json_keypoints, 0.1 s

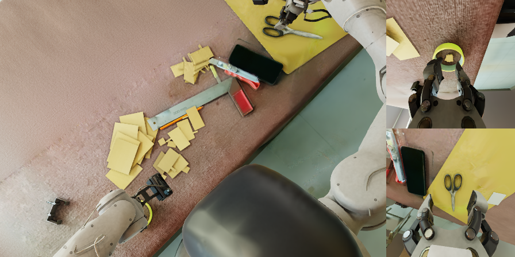R 452 -526 107, 22 15 -96, 58 -82 0, 85. L 277 160 49, 0 1 -100, -100 4 0, 27. Camera 194 25 1173, 15 -12 -98, -64 -77 0
{"right": {"points": [426.0, -544.3, 222.7, 421.4, -483.0, 106.9, 482.1, -569.2, 107.0]}, "left": {"points": [277.0, 159.2, 168.7, 253.4, 160.8, 48.7, 300.6, 158.9, 48.6]}}

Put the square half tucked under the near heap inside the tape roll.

{"right": {"points": [425.9, -544.4, 222.9, 421.3, -483.0, 107.1, 482.2, -569.5, 107.2]}, "left": {"points": [274.1, 127.3, 177.2, 253.9, 139.1, 56.6, 304.0, 123.9, 58.1]}}
